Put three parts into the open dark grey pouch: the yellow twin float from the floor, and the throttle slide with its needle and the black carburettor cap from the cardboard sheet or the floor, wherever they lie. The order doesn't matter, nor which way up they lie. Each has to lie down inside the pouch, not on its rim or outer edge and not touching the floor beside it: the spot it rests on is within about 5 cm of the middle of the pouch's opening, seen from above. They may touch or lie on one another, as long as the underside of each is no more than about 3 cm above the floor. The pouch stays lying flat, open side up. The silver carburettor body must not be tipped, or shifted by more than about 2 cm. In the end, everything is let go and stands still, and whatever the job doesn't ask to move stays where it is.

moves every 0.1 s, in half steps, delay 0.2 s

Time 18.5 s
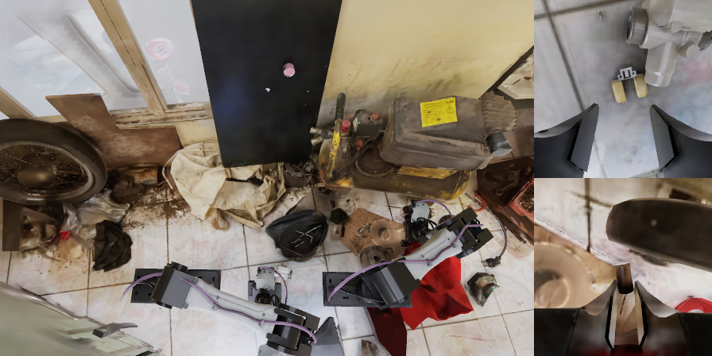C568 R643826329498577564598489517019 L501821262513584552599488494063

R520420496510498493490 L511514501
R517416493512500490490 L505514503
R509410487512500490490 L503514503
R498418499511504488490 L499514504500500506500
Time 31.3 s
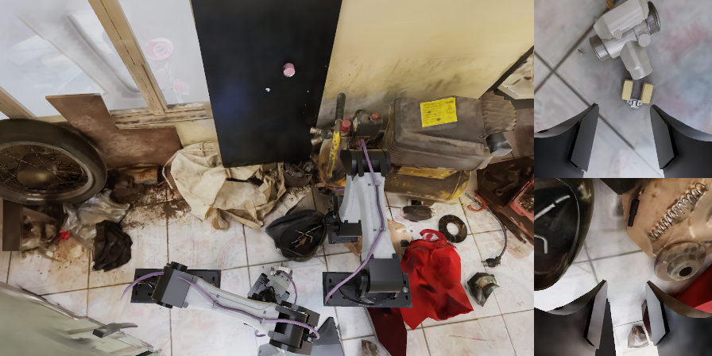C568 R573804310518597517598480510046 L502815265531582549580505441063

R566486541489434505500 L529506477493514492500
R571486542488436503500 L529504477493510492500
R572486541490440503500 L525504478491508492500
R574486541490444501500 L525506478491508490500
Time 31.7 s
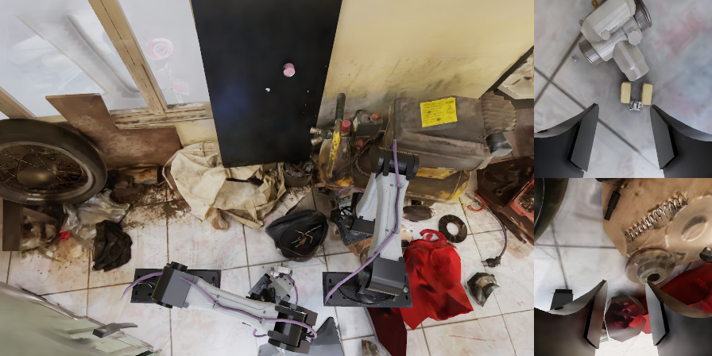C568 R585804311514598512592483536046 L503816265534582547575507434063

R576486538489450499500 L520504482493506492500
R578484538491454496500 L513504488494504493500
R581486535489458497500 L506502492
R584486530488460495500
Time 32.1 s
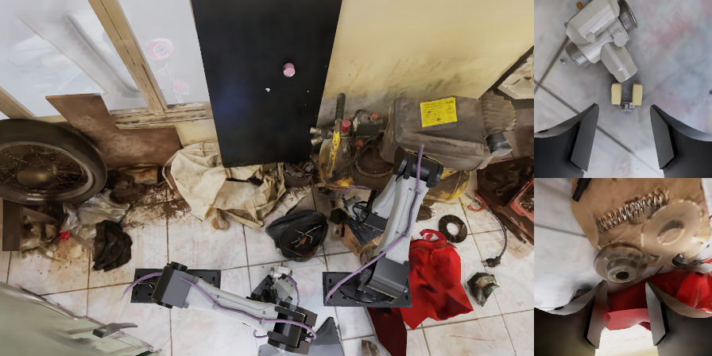C568 R597804313514599506582485555046 L506817263538582544573503432063

R587492519484460496500
R589496512480458495500
R586502502476458497500
R577510492475460499500
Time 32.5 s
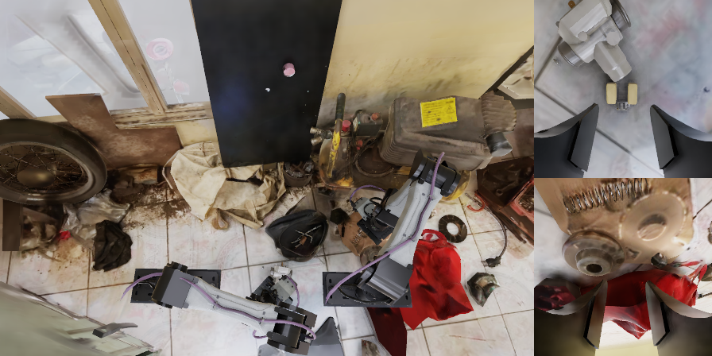C568 R610805314515599501573488568046 L506817262539582542572501431063

R546512485478468502500
R529520479478472504500
R519522478481476506500
R521522488485480504500
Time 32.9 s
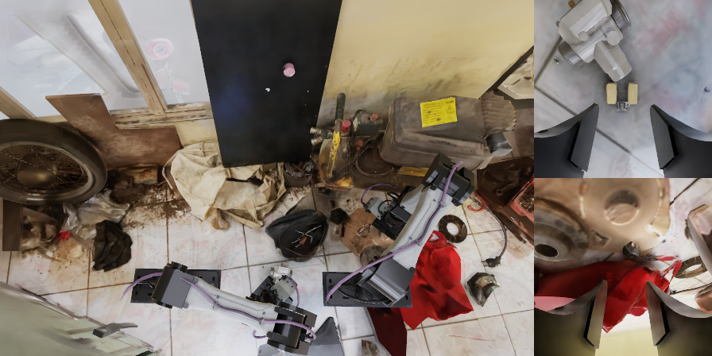C568 R624806317519598497562491578046 L506817262539582542572501431063

R524516491488484503500
R517516495490488503500
R508520493493490504500
R502522493493492504500
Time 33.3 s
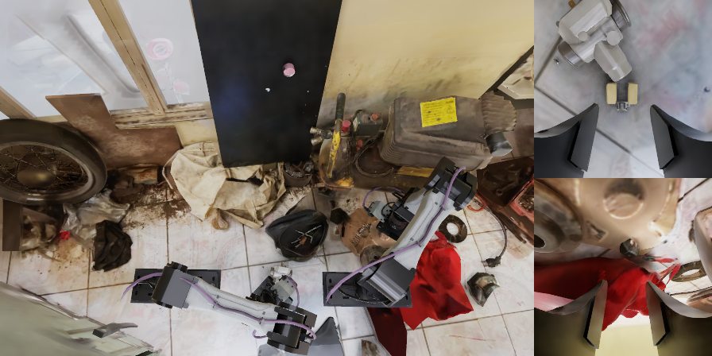C568 R629808316519598493556495583046 L506817262539582542572501431063

R499522490495494506500
R502522491495494504500
R503520495497496503500
R501516498497496503500
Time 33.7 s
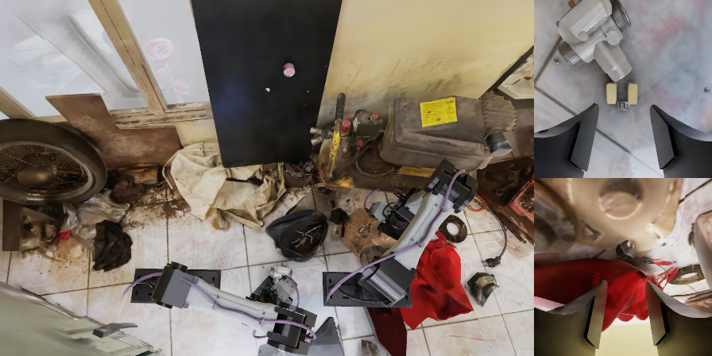C568 R630811316519598492555497584046 L506817262539582542572501431063

R497510497
R496506495
R494506493
R494506493
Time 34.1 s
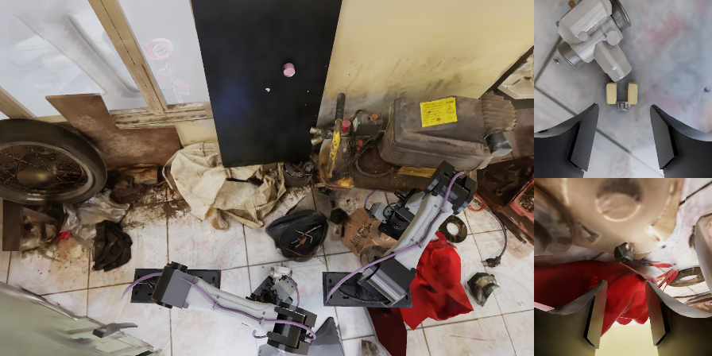C568 R631812316519598491554497584046 L506817262539582542572501431063

R496506495
R496506495
R497504497
hold
hold
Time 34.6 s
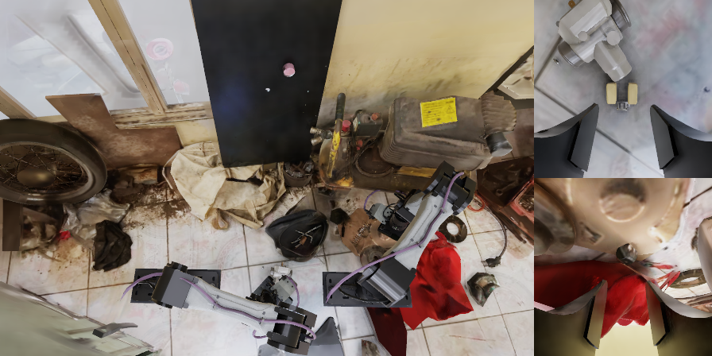C568 R630813315518598490553499585046 L506817262539582542572501431063

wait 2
R502506499499500498500 L499502502
R506510498499500496500 L499506504
R507514496498500492500 L499508504
R509514495497500490500 L499508504
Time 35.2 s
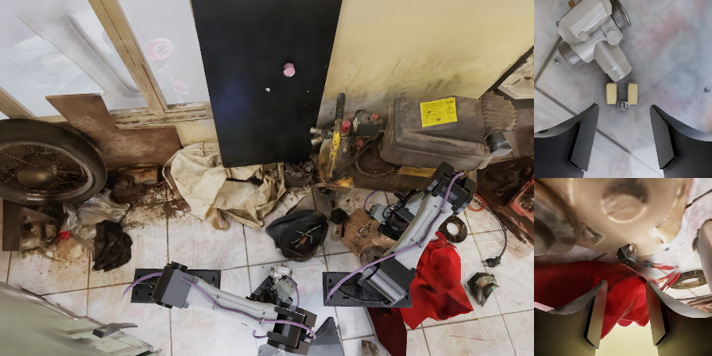C568 R630814315518598490553499585046 L506817262539582542572501431063

R512514497497500488500 L499508504
R517512501498500486500 L502508506
R520510505500500485500 L500508506
R521510506500500485500 L500508508
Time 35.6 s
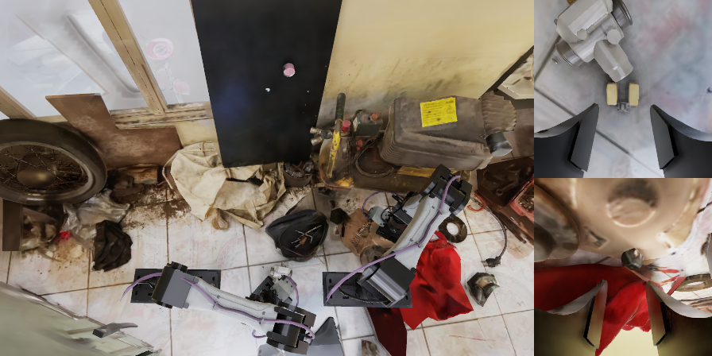C568 R630816313520597488553500585046 L506819262539582542572501431063

R521510508499500484500 L502508508
R521510508501498483500 L502508508
R521508508501500483500 L502508506
R521508508501500483500 L502508506501500502500
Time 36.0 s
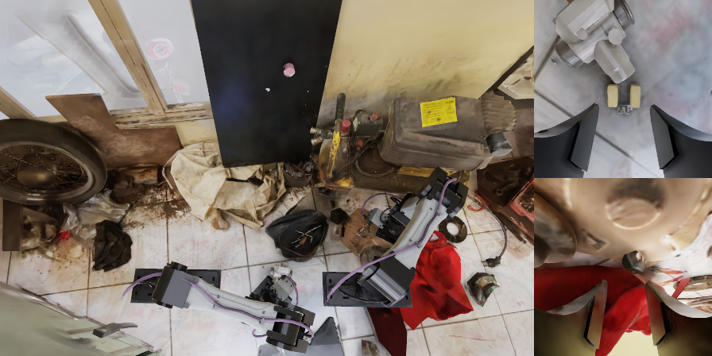C568 R632819312524596485553500585046 L506820263539582543573501431063

R524508512503500482500 L502508506
R525508514503500482500 L502508508
R525506514503498482500 L500508508
R525508514504498484500 L495510510
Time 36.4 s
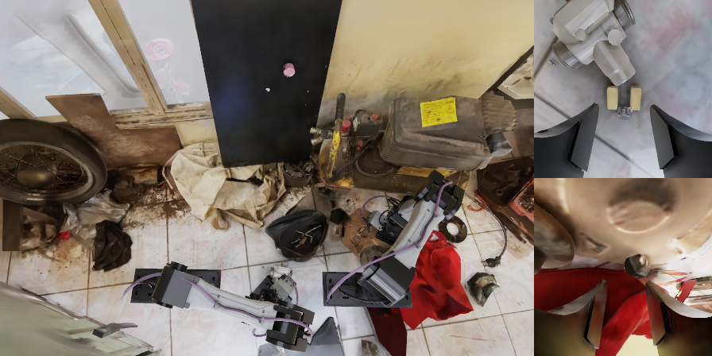C568 R633822311527595483553500585046 L506821263539582542573501431063

R525508514504498484500 L494510508
R525508514504500484500 L496510507
R525508514504500486500 L498510507
R523506514504500486500 L500510506
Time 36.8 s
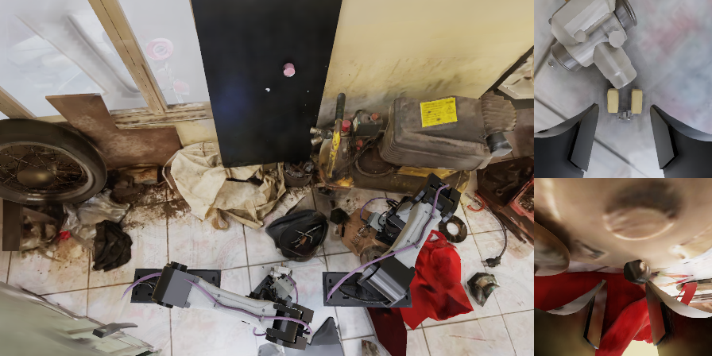C568 R634824310530594482553500585046 L506823263539582543573501432063

R518510513505498490500 L497510505
R515512508504498491500 L495510506
R514514504504498493500 L495510506
R516512506504500493500 L493510506
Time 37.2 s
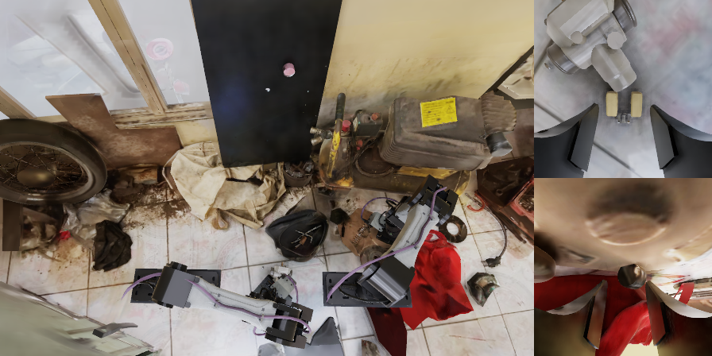C568 R636827311533593482552498585046 L507824263540581543573501432063

R521510508504500493500 L495510504
R522504510504500493500 L495512504
R517498510504500493500 L495512504
R512494505 L495512504
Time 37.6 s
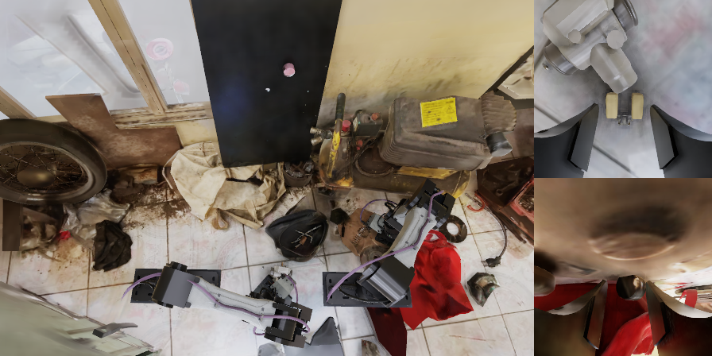C568 R637829311534593483552497585046 L507825264539581543573501432063

R510494505 L493512504
R510496505 L495508504
R510494505 L495506504
R500500500500500500500 L500500500500500500500
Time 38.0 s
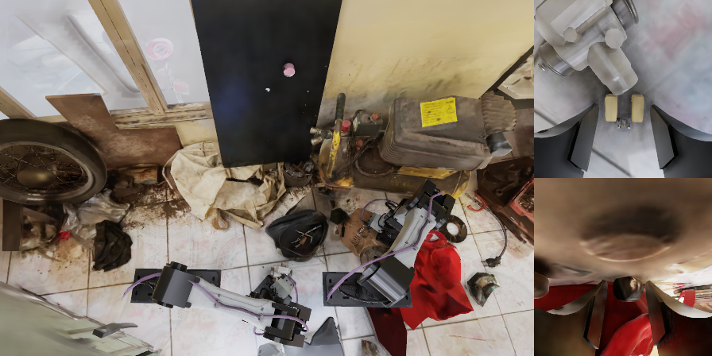C568 R637829311534592483552497585046 L507827264539581543573501432063

hold
L500498500
L498496501
L498494501
L500494500
L501492498
L501490498
L502490499
R500500500500500500460 L500490500500500500460
R500500500500500500460 L500490500500500500460
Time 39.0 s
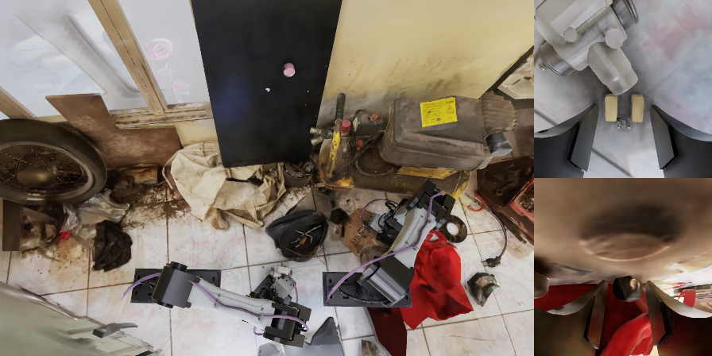C568 R637829311534592483552497585046 L507827264539581543573501432063

R500500500500500500470 L502490499500500500460
R500500500500500500474 L506490498499500498460
R500500500500500500474 L510490497499500498460
R500500500500500500474 L513492496499500496460
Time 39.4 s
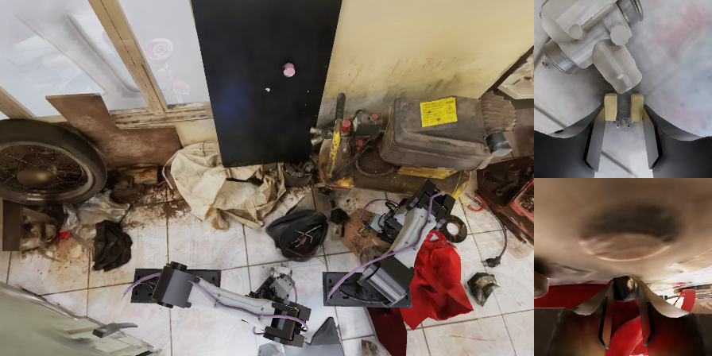C568 R637829311534592483552497585028 L505827264538582543573502432043

L519492494
L521492494
L519492494
L513496496
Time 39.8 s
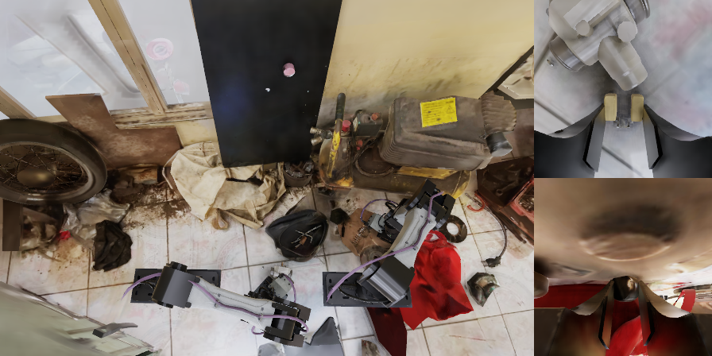C568 R637829311534592483552497585028 L504826264538582543573502432043

L506498498
hold
hold
hold
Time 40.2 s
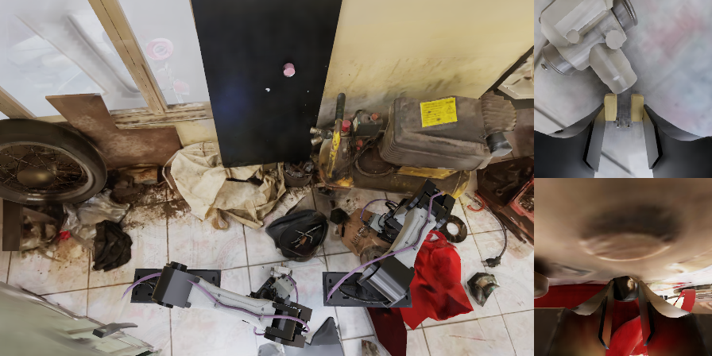C568 R637829311534592483552497585028 L507826263539581543573501432043

R516484520503500497490 L489498491
R535468540508500493490 L478496483
R537466541508500493490 L478496483
R524446545508500493490 L515484479498498494490
R511424551508500493490 L553474480499496488490
R500396558512500499490 L549444482499496490490
R495382570516502499490 L529420485500496494490
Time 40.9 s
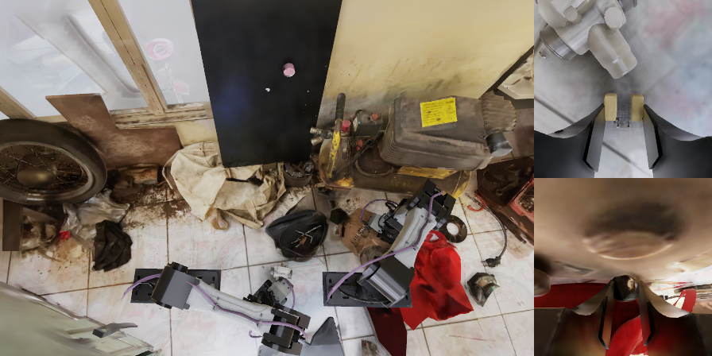C568 R636827309533593481552499585028 L506824260541582541572499431043

R496380578523504508490 L499396498
R491388578528504517490 L490388507
R490406565527506521490 L500404529503494497490
R486424552524506524490 L520422546502492493490
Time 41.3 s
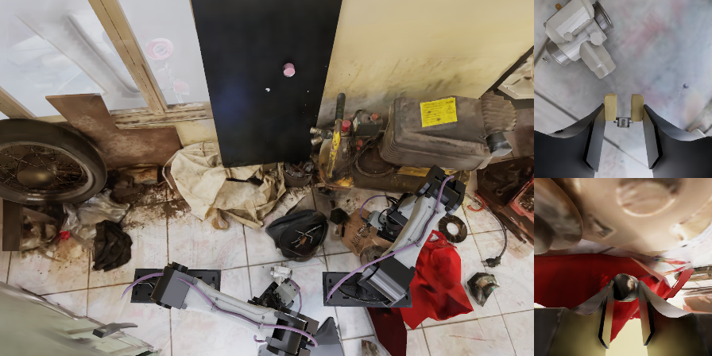C568 R632814311528594481551502586028 L509811258541582540573497431043

R486448537516504520490 L526452547502492493490
R471482508506504519490 L526470559503492497490
R461508482499504517490 L525482564502496499490
R468508482498506515490 L530488573500496500490
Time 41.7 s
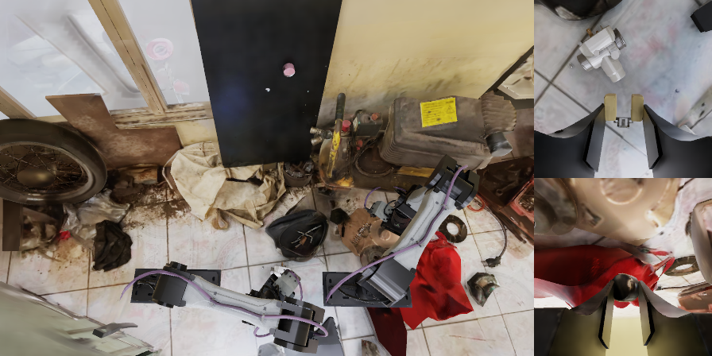C568 R630805316521597489551499586028 L510799264541580543576496435043

R473506485498506513490 L533490578500496500490
R476504488499506511490 L536492575500498500490
R478504490499504511490 L542492571500500500490
R478504490499504511490 L550492573499500498490
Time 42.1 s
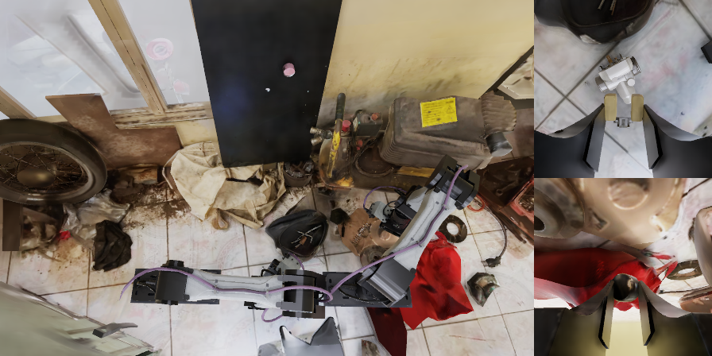C568 R629805315519598488551501586028 L512797277537580547581497442043

R478504490498504509490 L557492573499500496490
R481504491498504509490 L559494574499500498490
R486502494500504506490 L552498572498500501490
R493500498 L547504570497500505490
